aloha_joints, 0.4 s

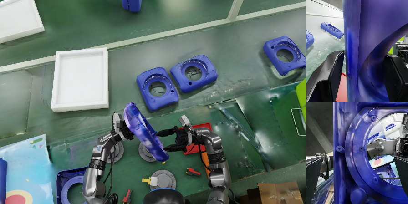R joints -58 -32 6 19 62 52 74, 286 -11 304, -15 96 25, 82 26 -51, 74. L joints -62 50 -40 32 -88 18 -50, 387 56 249, 39 -91 16, -82 -27 50, 39. Camera 47 34 1167, 42 -2 -91, -6 -100 0
[-1.078, 0.877, -0.700, 0.557, -1.538, 0.306, -0.866, 0.47, -1.009, -0.552, 0.105, 0.328, 1.079, 0.909, 1.299, 0.91]

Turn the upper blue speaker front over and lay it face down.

[-1.078, 0.877, -0.700, 0.557, -1.538, 0.306, -0.865, 0.00, -0.980, -0.464, 0.072, 0.204, 1.149, 0.940, 1.133, 0.90]
